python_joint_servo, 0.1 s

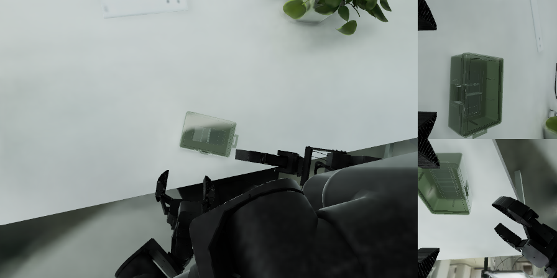R joints 35 -30 47 -122 105 -13 20, 67 117 147, 29 77 -58, 21 54 82, 105. L joints 40 62 -60 -93 22 -42 41, 41 260 72, 72 -26 -64, -34 -94 0, 105. Camera 134 314 857, -1 -17 -98, -18 -97 17
right.servo_j([0.603, -0.521, 0.821, -2.129, 1.834, -0.231, 0.347])
right.gripper.move(0.105)
left.servo_j([0.694, 1.087, -1.053, -1.625, 0.385, -0.737, 0.719])
left.gripper.move(0.105)

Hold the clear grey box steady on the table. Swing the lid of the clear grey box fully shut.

finish()
